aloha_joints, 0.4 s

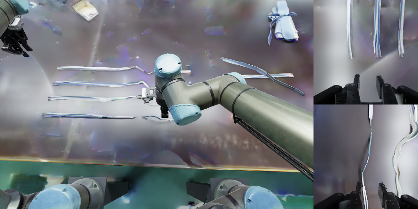R joints 110 -87 124 -127 -90 111, 357 -26 98, -1 0 -100, 100 0 -1, 32. L joints 106 -64 79 -105 -90 -72, 602 608 198, -1 0 -100, -100 3 1, 32. Camera 81 7 765, 42 0 -91, 1 -100 0
[1.849, -1.121, 1.372, -1.827, -1.573, -1.254, 0.36, 1.927, -1.516, 2.163, -2.209, -1.575, 1.941, 0.37]

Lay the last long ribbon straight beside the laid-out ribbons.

[1.849, -1.125, 1.373, -1.828, -1.573, -1.253, 0.36, 1.926, -1.519, 2.161, -2.207, -1.574, 1.941, 0.36]
